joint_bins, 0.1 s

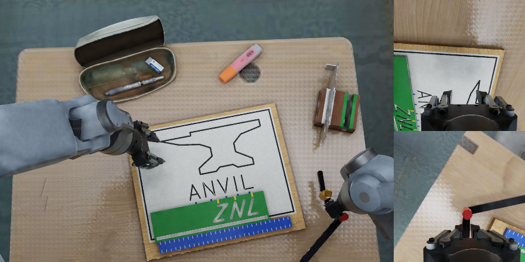R joints 27 36 -108 110 -73 32 -27, 307 -247 55, 5 4 -100, -54 84 1, 14. L joints -34 -57 115 -89 108 -11 -15, 441 117 66, 7 -38 -92, 98 21 -1, 46. Camera 110 50 1324, 28 -1 -96, -4 -100 0

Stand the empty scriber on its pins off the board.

131 130 123 128 129 126 129 0 128 127 128 121 126 123 133 131
